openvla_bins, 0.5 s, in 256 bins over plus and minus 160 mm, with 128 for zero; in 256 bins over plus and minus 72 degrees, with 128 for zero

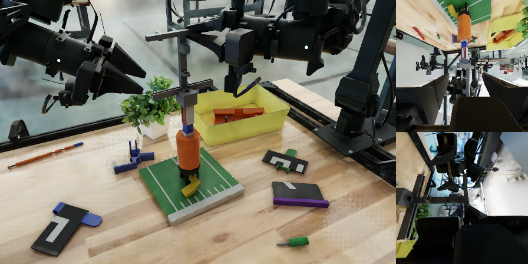R -9 -167 486, -94 -18 28, -1 -84 -55, 8. L -102 -89 504, 91 30 28, -8 -54 84, 63. Camera 452, 0 -83 -55

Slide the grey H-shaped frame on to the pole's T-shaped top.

128 128 127 128 127 127 76 128 128 128 128 128 128 203
